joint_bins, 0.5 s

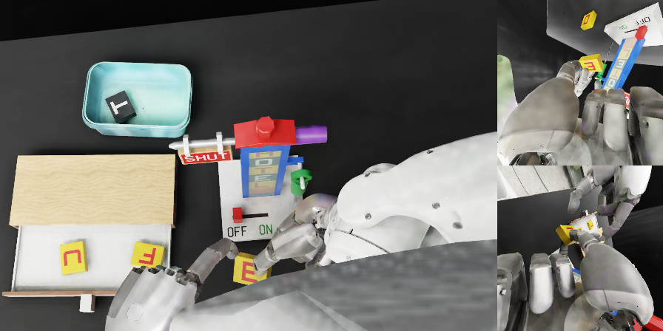R joints 110 -29 -43 114 9 -31 -31, 285 21 155, -37 73 -57, -34 46 82, 13, tips -41 -85 194, -41 -105 194, -24 -79 96, -4 -83 91, 16 -88 80. L joints 29 -66 12 120 -122 -42 -16, 271 62 170, 25 -73 -64, 94 2 34, 51, tips -49 65 199, -48 125 199, -25 76 99, -5 79 94, 14 82 84. Camera 191 54 871, 31 -5 -95, -17 -99 0

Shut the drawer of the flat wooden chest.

128 128 128 128 128 128 128 25 128 128 128 128 128 128 128 128 128 128 128 128 128 128 128 127 119 128 134 131 126 131 135 128 128 128 128 128 128 128 128 128 128 128 128 128 128 128
